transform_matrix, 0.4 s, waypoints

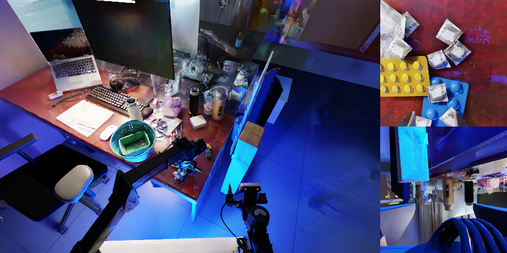R 238 -301 88, 96 1 -27, 0 100 4, 88. L 360 -53 52, 26 11 -96, -42 -88 -21, 31. Camera -58 -69 839, 65 -3 -76, -3 -100 1
right matrix: -0.267 0.002 0.964 0.238 0.036 0.999 0.008 -0.301 -0.963 0.037 -0.267 0.088; gripper: 0.088
left matrix: 0.868 -0.424 0.258 0.360 -0.462 -0.881 0.105 -0.053 0.183 -0.211 -0.960 0.052; gripper: 0.031

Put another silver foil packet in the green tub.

left matrix: 0.879 -0.409 0.243 0.366 -0.443 -0.891 0.102 -0.048 0.175 -0.197 -0.965 0.017
